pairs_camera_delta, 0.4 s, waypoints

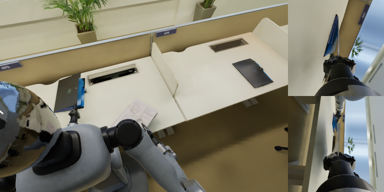R -13 206 1001, -56 -68 47, -5 -53 -84, 6. L -546 69 1110, -19 -78 59, -30 -53 -79, 2. Camera 1066, 1 -53 -85

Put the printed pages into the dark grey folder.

R: position x=-114 y=-120 z=+12 rotation rx=+1.0 ry=+0.2 rz=-11.4 grip=-4 | L: position x=-24 y=-12 z=-35 rotation rx=+7.3 ry=+8.8 rz=-5.5 grip=-2
